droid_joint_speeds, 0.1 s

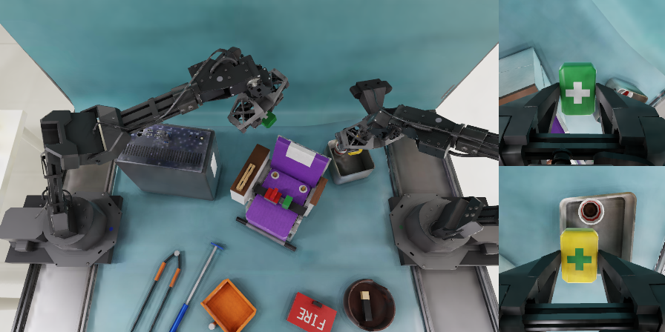R joints -38 -19 41 -11 54 42, 205 -260 154, 29 10 -95, 23 -97 -3, 35. L joints 23 27 -34 8 83 -111, 237 -15 234, 23 -16 -96, 68 -68 27, 36. Camera -189 14 860, 42 1 -91, 1 -100 0

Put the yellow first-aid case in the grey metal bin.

[-0.06, 0.18, 0.46, -0.08, -0.60, 0.07, 0.69, -0.45, -0.12, 0.05, -0.05, 0.32, -0.48, 0.69]
